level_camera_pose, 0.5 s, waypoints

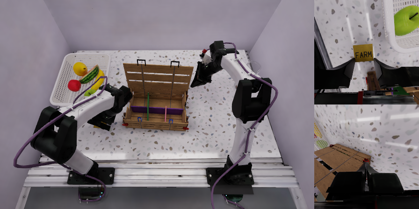R 184 752 550, -50 84 20, 86 51 -4, 0. L -250 773 354, -62 78 11, 16 -1 99, 64. Camera 850, 0 87 50, 100 0 0
R546688387450584520586551496000 L437693338438578511516499599064

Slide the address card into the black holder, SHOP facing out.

R551666379449583523586551504040 L452678336445582518537505593051
